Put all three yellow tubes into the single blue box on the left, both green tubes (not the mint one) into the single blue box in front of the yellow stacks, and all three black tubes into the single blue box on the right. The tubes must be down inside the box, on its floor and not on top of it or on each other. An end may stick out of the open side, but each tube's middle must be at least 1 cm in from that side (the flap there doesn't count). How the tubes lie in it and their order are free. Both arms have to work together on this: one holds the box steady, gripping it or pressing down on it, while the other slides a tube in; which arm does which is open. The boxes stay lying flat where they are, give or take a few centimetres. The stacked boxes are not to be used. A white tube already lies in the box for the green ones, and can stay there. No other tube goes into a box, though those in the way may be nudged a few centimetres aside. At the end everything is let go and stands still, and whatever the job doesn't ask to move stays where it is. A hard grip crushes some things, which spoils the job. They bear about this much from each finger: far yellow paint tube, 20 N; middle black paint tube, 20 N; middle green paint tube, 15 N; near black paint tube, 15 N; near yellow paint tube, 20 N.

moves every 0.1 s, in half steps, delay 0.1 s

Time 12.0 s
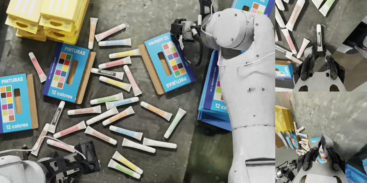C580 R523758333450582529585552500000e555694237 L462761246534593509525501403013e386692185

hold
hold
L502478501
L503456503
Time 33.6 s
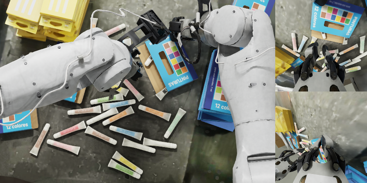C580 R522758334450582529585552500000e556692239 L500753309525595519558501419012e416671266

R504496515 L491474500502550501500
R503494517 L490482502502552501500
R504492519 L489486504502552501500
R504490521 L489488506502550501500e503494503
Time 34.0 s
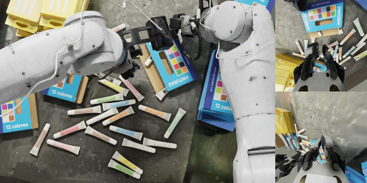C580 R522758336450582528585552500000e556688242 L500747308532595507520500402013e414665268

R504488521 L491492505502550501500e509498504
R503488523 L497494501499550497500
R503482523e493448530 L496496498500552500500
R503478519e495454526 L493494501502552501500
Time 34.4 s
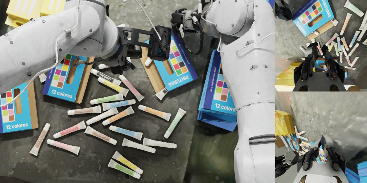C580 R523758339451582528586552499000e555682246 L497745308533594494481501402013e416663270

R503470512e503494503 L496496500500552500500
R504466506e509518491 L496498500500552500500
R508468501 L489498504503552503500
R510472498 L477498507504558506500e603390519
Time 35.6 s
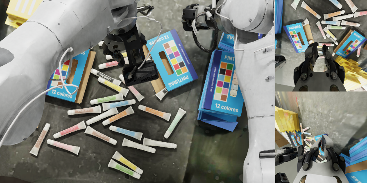C580 R529744336451583528586551500000e560689240 L494742308508594467402502481013e452644272

R510470498e524500495 L493508497499554502500
R510470498e528498497 L493508497501552503500
R514474498 L495508496501552503500
R510472498 L496506494499554502500
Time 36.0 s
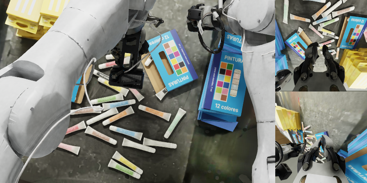C580 R530741335451582528586552499000e564690239 L493743308496594467401502516013e459649269

R508476497 L496508494499552502500
R508476497 L494508493499552502500
R508476497e528494497 L494508493499554502500
R508476497e532492497 L494508493499554502500
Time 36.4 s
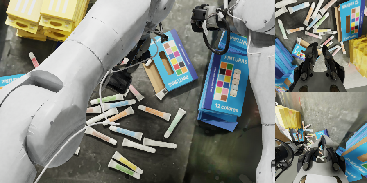C580 R532737333450582528585552499000e567691237 L493744308482594471418502557013e465652266

R514480498 L495504498499554502500
R508474501 L493504497499554502500
R504476500 L494506495501552503500
R507478499e526488501 L492506494501554503500e498470505
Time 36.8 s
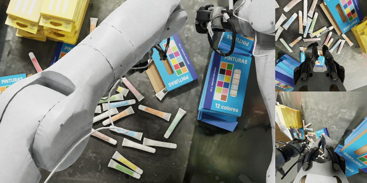C580 R534734332451582528586551499000e571690236 L493746308472594480446502584013e467648265

R507480499e531486499 L494506495501554503500e493474506
R511484500 L501508487496552498500
R504480502 L498510490497552501500
R504480500 L492512494499552502500
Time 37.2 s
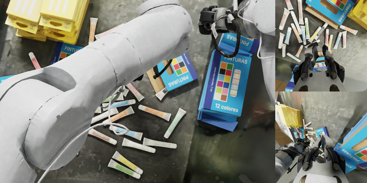C580 R536733331451582528586552499000e575689235 L492747307467594492478501598013e467642266

R505484498e524486500 L492514494501548503500
R504488500e529484500 L491514496500542504500e489492506
R508494501 L493518497498532504500e485506509
R501492503 L499526488496520498500
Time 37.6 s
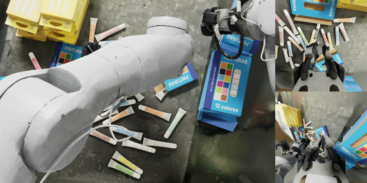C580 R537732329450582528585552499000e579688235 L492749308464593506515499599013e468638266

R498492504 L498520490498510499500
R498490505e507490503 L495508496
R498490504e507490503 L496502498
R500490504 L496502498
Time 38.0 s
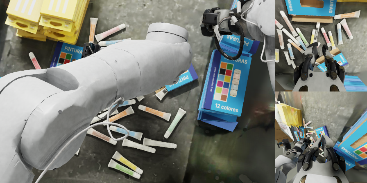C580 R537732329450582528585552499000e580688235 L492752306466594507523501597013e467639266

R498490505 L496502498
R498492504 L496502500
R498494504
R497496501
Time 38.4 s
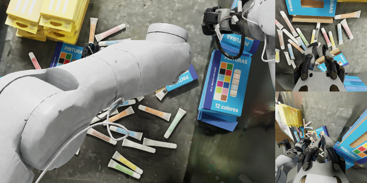C580 R537731330451582529586552500000e580687235 L492752306466594507523501597013e467639266

hold
hold
hold
hold
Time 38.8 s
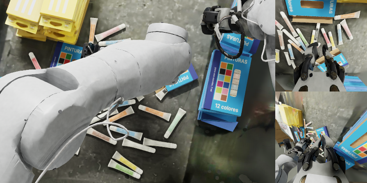C580 R537731330450582529586552500000e580687235 L492752306466594507523501597013e467638266

L490504498500510500500
L482506496500518500500
L473508497499524502500
L470510500502528501500
L470516498500522500500
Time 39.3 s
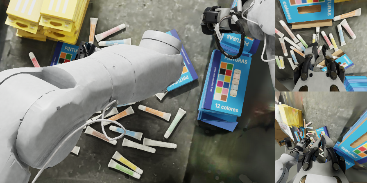C580 R537731330450582529586552500000e580687235 L488755305467594512537501593013e466636266

L475518498499518502500e528484482
L483512503501512503500e532492482
L491506505503508503500
L498502505
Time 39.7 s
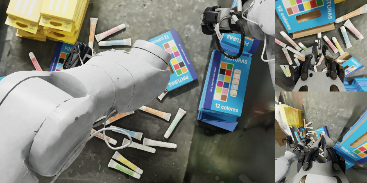C580 R537731330450582529586552500000e580687235 L484758305468594515547502588013e469634265

hold
hold
hold
L504502502
L504504502
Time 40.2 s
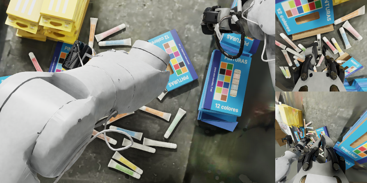C580 R537731330450582529586552500000e580687235 L484758305468593516548501588013e470634264

L504506502
L502506501
L501506498
L499506497
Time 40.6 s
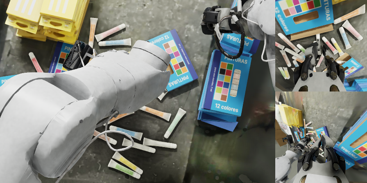C580 R537731330450582529586552500000e580687235 L484759305468593516548501588013e470635264

L500506496e512500492
L500506496e513500490
L499504497
L499504497
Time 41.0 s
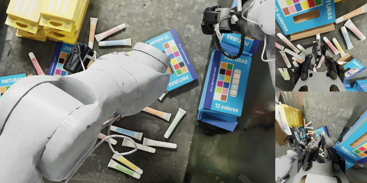C580 R537731330450582529586552500000e580687235 L484761305468593516548501588013e472636263

L499504497
L499506497
L500506496
L500506496
L498506495
L498506495
L500506496
L500506496
L498506495
L498506495
L500506496
L498506495
L498506495
L500506496
L498506495
L498502495
L500496496
L499498493
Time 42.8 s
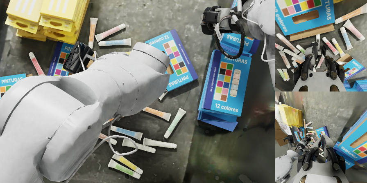C580 R537731330450582529586552500000e580687235 L484761305468593517548501588013e472636263

L499500493
L501502494
L502504496
L502504496
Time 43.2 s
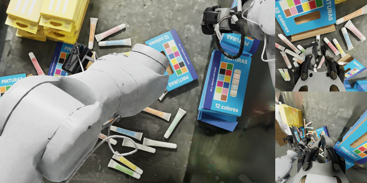C580 R537731330450582529586552500000e580687235 L483761305468593517548501588013e472635263

L502506496
L502506495
L502506495
L502506495
L502506495
L501506494
L501506494
L502506495
L502506495
L501506494
L501506494
L502506495
L502506495
L501506494
L501506494
L502506495
L501498498
L500492500498502499500
L500494500
L498496499
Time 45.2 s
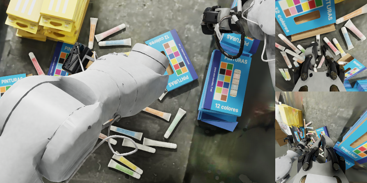C580 R537731330450582529586552500000e580687235 L483760305468593517549501587013e472635263

L497498497
L498500495
L499502497
L500502500
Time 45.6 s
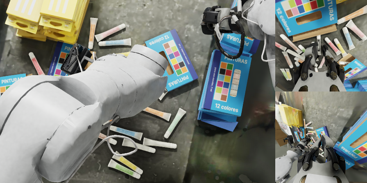C580 R537731330450582529586552500000e580687235 L483760304468593517549501587013e472634263

L502504501
L502506501
L500506500
L500506500
L499506497
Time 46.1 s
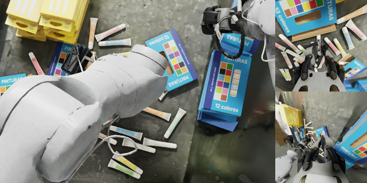C580 R537731330450582529586552500000e580687235 L483761304468593517549501587013e472635263

L499506497
L499506497
L500506496
L500506496
L500506496
L498506495
L498506495
L500506496
L500506496
L500506496
L500506496
L500506496
L499498497500502500500
L500492500500506500500
L500492500
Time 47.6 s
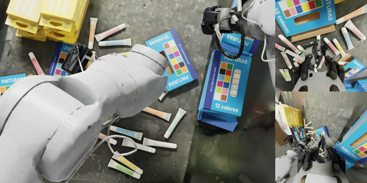C580 R537731330450582529586552500000e580687235 L483761305468593517550501587013e472635263

L500494500
hold
hold
hold
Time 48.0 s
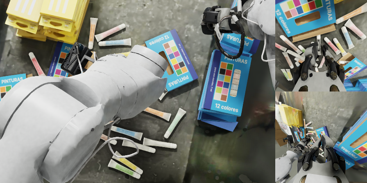C580 R537731330450582529586552500000e580687235 L483760304469593518551501586013e472634262

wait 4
L500502500498496499508
L500506500498492499508
L500506500501494498505
L495504496
L492502492
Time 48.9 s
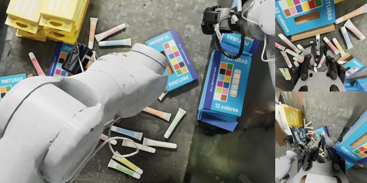C580 R537731330450582529586552500000e580687235 L483760304469593517549501587020e472634263

L494502493
L496502494
L498502495
L499504497
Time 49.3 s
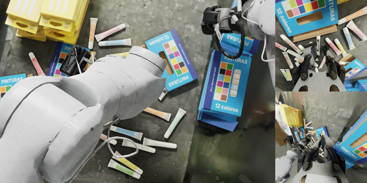C580 R537731330450582529586552500000e580687235 L482760303469593517549501587020e472634263

L500506500
L502506501
L500508500
L501508498
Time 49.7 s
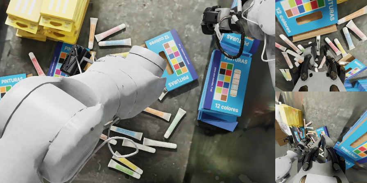C580 R537731330450582529586552500000e580687235 L483761304469593517549500587020e472634263

L499508497
L499508497
L498506495
L498506495
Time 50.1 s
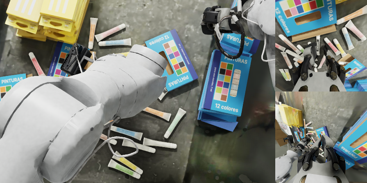C580 R537731330450582529586552500000e580687235 L483761304469593517549500587021e472634263

L498508495
L498508495
L498506495
L498506495
L498508495
L498508495
L498506495
L498506495
L498508495
L498508495
L499498497
L500490500
L500490500
L502492501
L496496498
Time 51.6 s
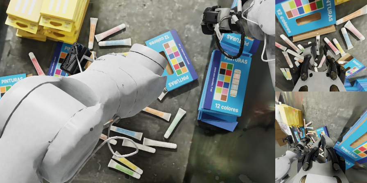C580 R537731330450582529586552500000e580687235 L483759304469593517549501587021e472633263

L493498497
L490500498
L490502498
L494502499
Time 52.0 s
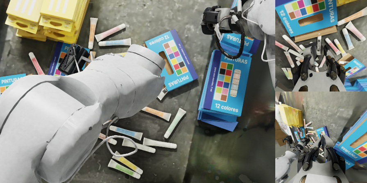C580 R537731330450582529586552500000e580687235 L482759303469594517549501587021e472632263

hold
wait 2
L492500503
L488500503
L489504504
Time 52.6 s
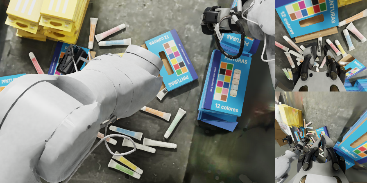C580 R537731330450582529586552500000e580687235 L480759303469594516549501587021e471632263

L494506504
L497508501
L498512499
L498510499
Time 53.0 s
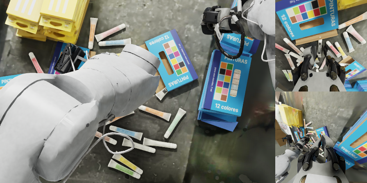C580 R537731330450582529586552500000e580687235 L479760304469594517549501587021e471633263

L499508497
L501506498
L501504498
hold
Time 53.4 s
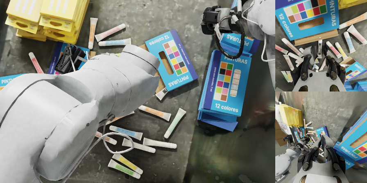C580 R537731330450582529586552500000e580687235 L479761304469594517549501587021e471634263

hold
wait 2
L498502499499500502485
L498502499499500502485
L500500500500500500493
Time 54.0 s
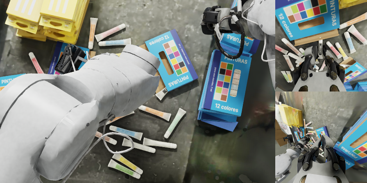C580 R537731330450582529586552500000e580687235 L479761304469594516549501587010e471634264

hold
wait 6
L503498499
L506498496
L512494492
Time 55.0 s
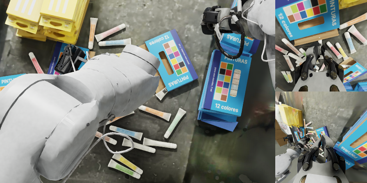C580 R537731330450582529586552500000e580687235 L479762304469594516549501587004e471634263

L517490492
L519484491
L519480491
L519478491
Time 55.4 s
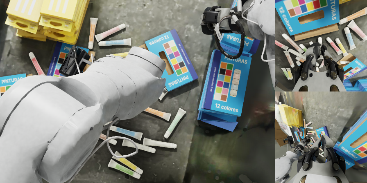C580 R537731330450582529586552500000e580687235 L482760302469594516548501587004e472633263

L517476492
L511484496
L503494499
hold
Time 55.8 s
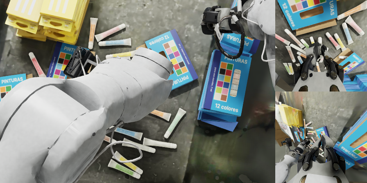C580 R537731330450582529586552500000e580687235 L485756301469594516549501587004e473630261

hold
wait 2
R499502502 L502488501500494500500
R497504501 L504476500500486500500
R495506502 L508480501498470499500
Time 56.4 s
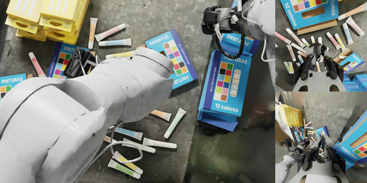C580 R537731330451582529586552500000e580687235 L485755300468594515546501589004e473629262

R493508501 L510488502498456499500e470520524
R490508502e508486506 L511496505499450497500e459534532
R490508502e510484507 L515504496495448496500
R499510502 L514504498497448497500
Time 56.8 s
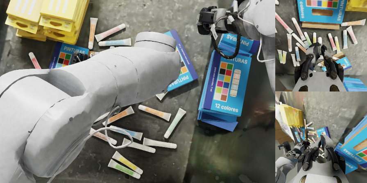C580 R535732330450581529585552500000e581686235 L486751301465594503516502599005e468632265

R498508504 L513504499499448497500
R492508503 L509504500497448497500e462542521
R488508503 L508504501497448497500e460544522
R485508504 L512506497498446495500
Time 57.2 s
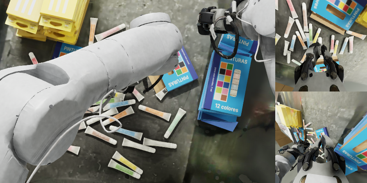C580 R535734331451582529586552499000e581686236 L488751301467594489478503597005e464639268

R488510503e500488509 L513504495498448495500
R487510505e500488509 L509504500497448497500
R493512506 L506504501499448497500
R491512505 L507504499499448497500
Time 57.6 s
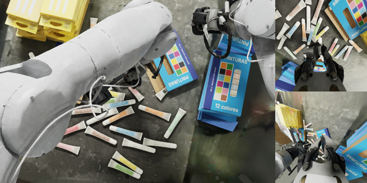C580 R533736332451582529586552500000e580685237 L490752300477595477443505582005e460644270

R485512504 L507502499499448497500
R485512504 L506504501499446497500
R485514504 L507504499500448496500e462508512
R485514504 L507504499500448496500
